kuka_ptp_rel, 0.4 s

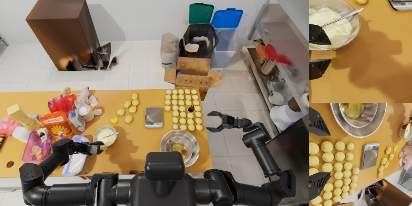R joints 24 -70 -25 -108 -25 2 64, 451 -327 210, 37 64 -67, 92 -16 36, 80. L joints -22 104 -57 -105 7 -18 -26, 344 415 55, 36 -34 -87, -88 18 -43, 32. Camera -104 22 1290, 55 1 -83, -2 -100 -2

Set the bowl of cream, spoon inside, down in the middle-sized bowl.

R: GRIP(79.2)
L: PTP_REL {A1 0.21, A2 -0.64, A3 0.17, A4 0.32, A5 -0.30, A6 0.13, A7 0.21}
L: GRIP(0.0)
